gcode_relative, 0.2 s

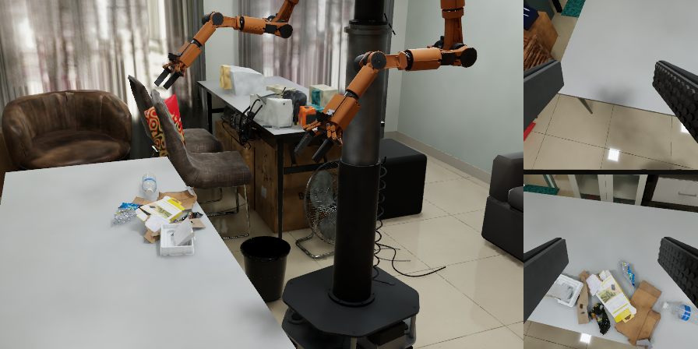R 615 -384 515, 73 2 -68, 1 -100 -3, 72. L 538 391 452, 71 2 -70, -1 -100 -3, 72. Base. Camera 1366 1507 910, -50 -80 -34, -85 53 0

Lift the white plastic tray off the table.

M100 (base) 9.0 -3.6 0.4
